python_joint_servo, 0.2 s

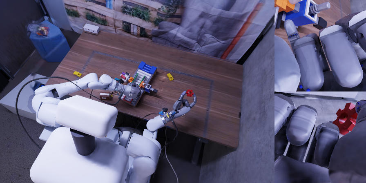R joints -80 4 -4 -105 -2 39 -47, 450 -335 277, 86 9 50, -28 90 32, 40, tips -53 -140 240, -50 -192 241, -19 -136 143, 4 -133 146, 21 -137 140. L joints 29 51 50 -125 130 -38 17, 483 -4 107, 93 -14 -35, -16 -99 -4, 24, tips -80 149 215, -79 182 216, -35 142 113, -14 142 110, 7 145 107. Camera -170 -242 1221, 48 18 -86, 34 -94 0
right.servo_j([-1.398, 0.064, -0.063, -1.831, -0.030, 0.687, -0.820])
right.gripper.move(0.040)
right.move_thumb(-0.053, -0.140, 0.240)
right.move_index(-0.050, -0.192, 0.241)
right.move_middle(-0.019, -0.136, 0.143)
right.move_ring(0.004, -0.133, 0.146)
right.move_little(0.021, -0.137, 0.140)
left.servo_j([0.511, 0.892, 0.867, -2.177, 2.264, -0.671, 0.301])
left.gripper.move(0.024)
left.move_thumb(-0.080, 0.149, 0.215)
left.move_index(-0.079, 0.182, 0.216)
left.move_middle(-0.035, 0.142, 0.113)
left.move_ring(-0.014, 0.142, 0.110)
left.move_little(0.007, 0.145, 0.107)

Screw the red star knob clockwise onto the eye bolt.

right.servo_j([-1.398, 0.066, -0.028, -1.802, -0.119, 0.692, -0.806])
right.gripper.move(0.000)
right.move_middle(-0.019, -0.135, 0.144)
left.gripper.move(0.027)
left.move_index(-0.079, 0.181, 0.216)
left.move_middle(-0.035, 0.142, 0.114)
